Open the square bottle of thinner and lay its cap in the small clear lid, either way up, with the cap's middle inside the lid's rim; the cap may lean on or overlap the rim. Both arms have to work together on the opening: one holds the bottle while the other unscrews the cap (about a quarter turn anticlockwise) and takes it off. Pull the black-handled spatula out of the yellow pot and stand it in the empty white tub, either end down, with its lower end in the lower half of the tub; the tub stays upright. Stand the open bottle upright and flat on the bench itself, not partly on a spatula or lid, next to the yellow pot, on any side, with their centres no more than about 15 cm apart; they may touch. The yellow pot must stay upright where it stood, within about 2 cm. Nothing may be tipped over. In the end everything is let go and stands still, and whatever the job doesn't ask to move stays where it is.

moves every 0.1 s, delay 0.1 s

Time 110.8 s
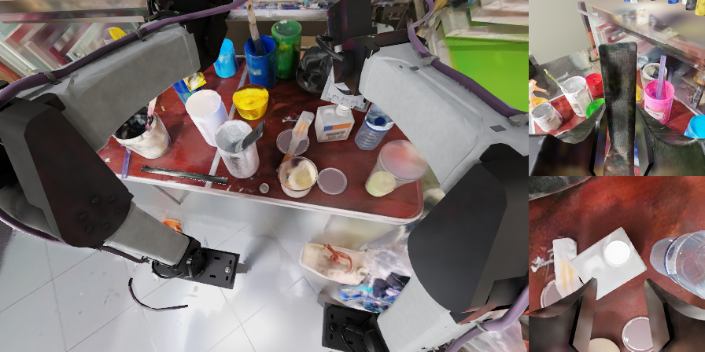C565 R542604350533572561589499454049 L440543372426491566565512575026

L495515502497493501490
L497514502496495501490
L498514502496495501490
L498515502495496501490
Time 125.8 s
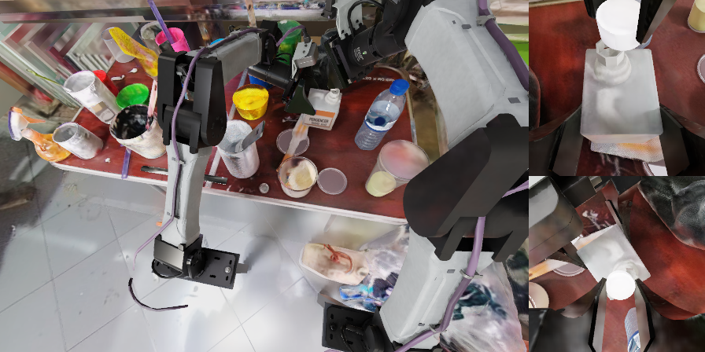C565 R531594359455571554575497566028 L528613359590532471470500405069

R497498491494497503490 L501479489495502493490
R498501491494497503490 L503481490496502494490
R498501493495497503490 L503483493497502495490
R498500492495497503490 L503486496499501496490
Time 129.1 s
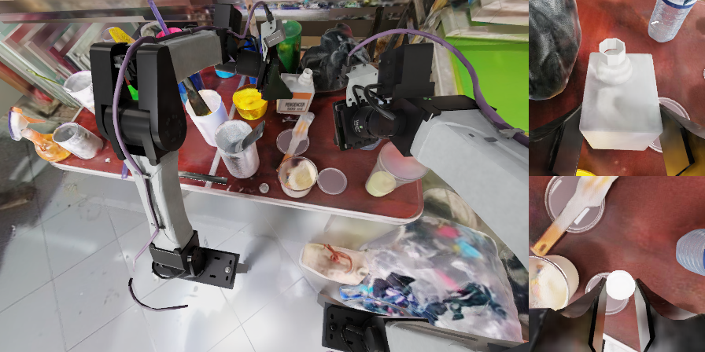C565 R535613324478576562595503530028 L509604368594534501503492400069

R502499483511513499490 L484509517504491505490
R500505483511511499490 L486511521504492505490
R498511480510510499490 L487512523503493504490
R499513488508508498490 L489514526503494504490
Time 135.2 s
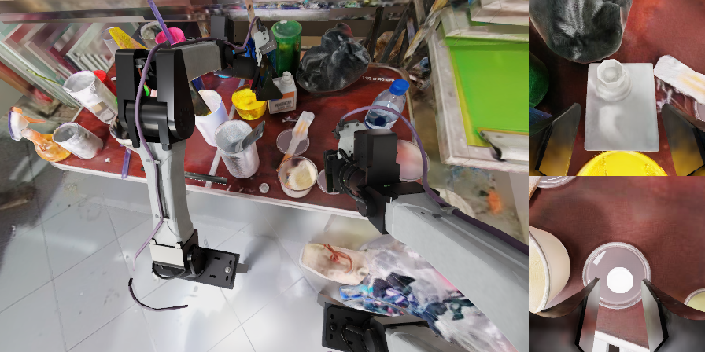C565 R535626312488571569598499517042 L503618384591539512514499401084

R504441478 L497487498497499501500
R504458480 L496474497
R503477484496500500500 L495464498
R503494487495500500500 L494470497
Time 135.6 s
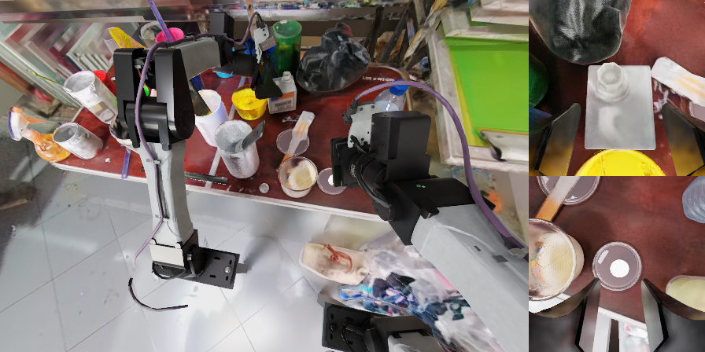C565 R535615309488570570598499517042 L503614384591540511514497401084

R503497490496500500500 L491469495
R502493494 L489467494
R502492496 L488463495
R501491498 L489462495
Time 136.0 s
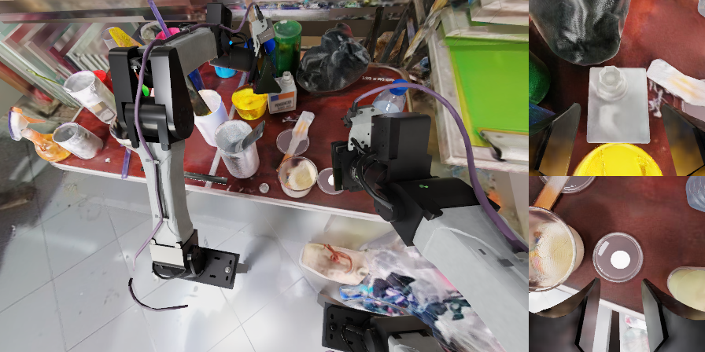C565 R535616307488573568598500517042 L501611384591541510514494401084

R500490500 L491462494
R500491502 L493463494503500499500
R500495501 L494462494504500499500
L494463494504500499500
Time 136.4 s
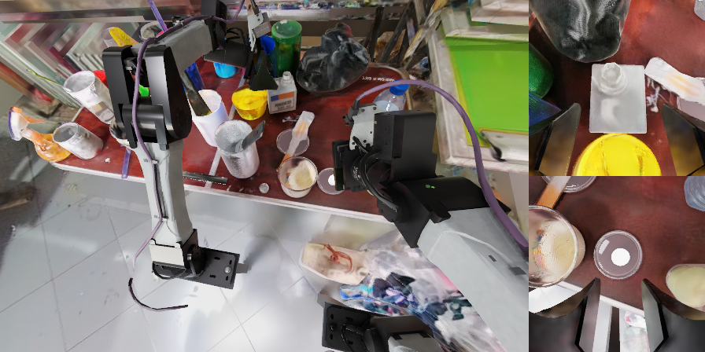C565 R535614307488572568598499518042 L499608383590542510514493401084

L494463494504500499500
L494462495504500499500
L495465495504500499500
L496468495504500499500
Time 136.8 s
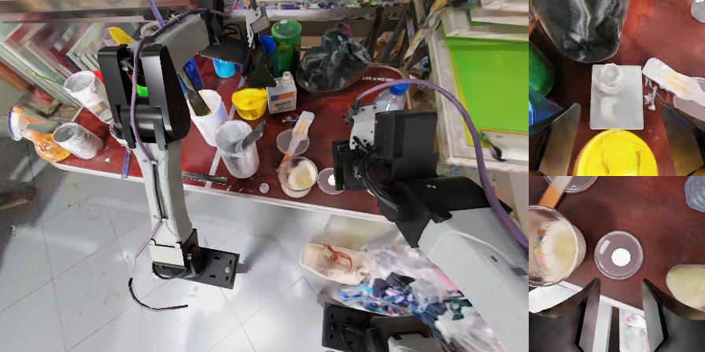C565 R535614307488572568598500518042 L498605383590542510514494401084

L497472495504500498500
L497473496504500498500
L497473496504500498500
L497473496504500498500
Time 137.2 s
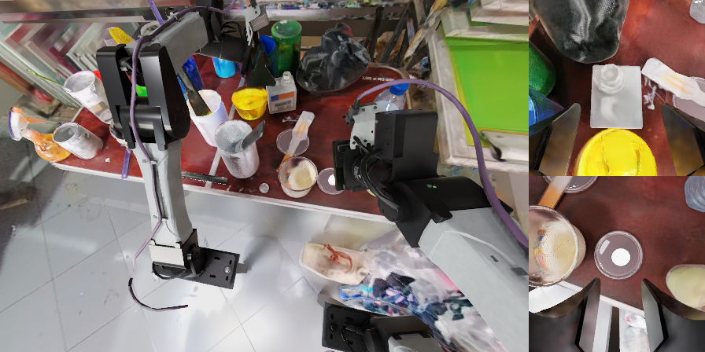C565 R535614307488572568598500518042 L498605383590542510514493401084

L498475496504500498500
L500482497503500499500
L501494498
L501504499
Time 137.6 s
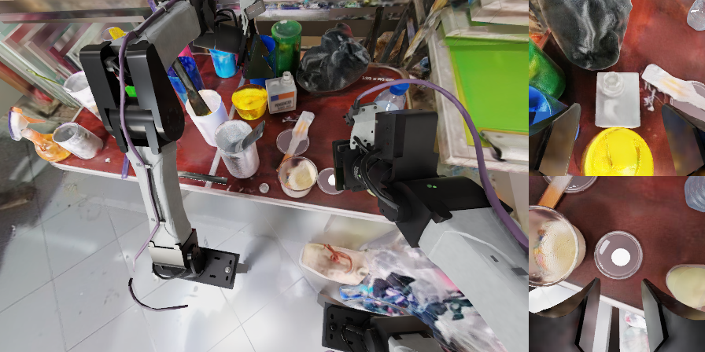C565 R535614307488572568598500518042 L497596382591540513515499401084

L501509500
L501508500
L501508500
L501508500
L501508500
L501508500
L500508500
L500507500
L500507500
L500507500
L500507500
L500506500
L500504500
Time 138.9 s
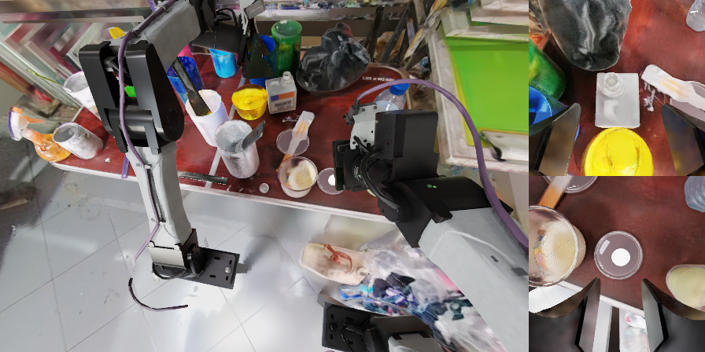C565 R535614307488572568598500518042 L497597382591541512515498401084

L500502500
hold
hold
hold
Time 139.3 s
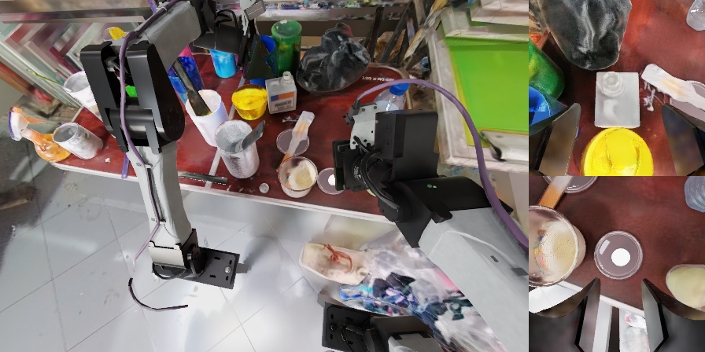C565 R535614307488572568598500518042 L497597382591541512515498401084

hold
hold
hold
hold
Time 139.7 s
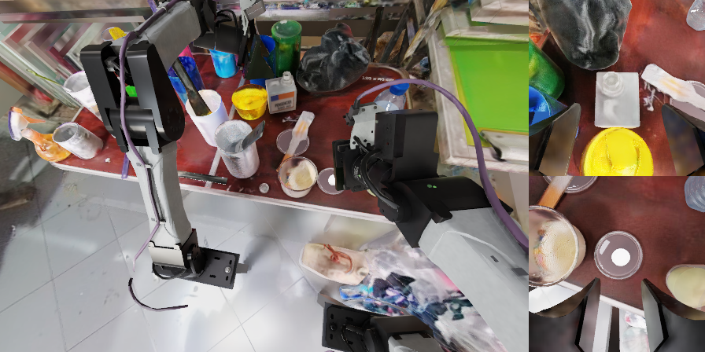C565 R535614307488572568598500518042 L497597382591541512515498401084

done
